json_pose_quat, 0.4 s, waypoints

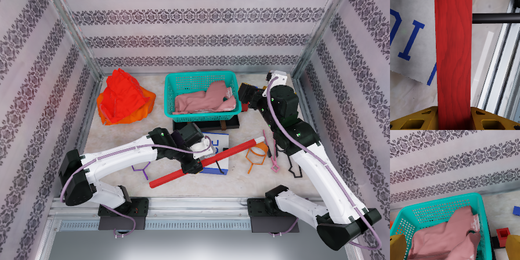R 319 -195 384, 95 17 -28, 8 -94 -32, 74. L 127 -2 166, -1 -45 -89, -94 -31 17, 20. Camera -164 -4 945, 50 2 -87, 0 -100 -2
{"right": {"position": [0.319, -0.195, 0.384], "rotation": [0.155, -0.796, 0.062, -0.582], "gripper": 0.074}, "left": {"position": [0.127, -0.002, 0.166], "rotation": [0.195, 0.799, -0.555, 0.127], "gripper": 0.020}}

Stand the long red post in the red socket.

{"right": {"position": [0.322, -0.197, 0.398], "rotation": [0.168, -0.776, 0.084, -0.603], "gripper": 0.073}, "left": {"position": [0.176, -0.033, 0.213], "rotation": [0.255, 0.802, -0.499, 0.207], "gripper": 0.000}}
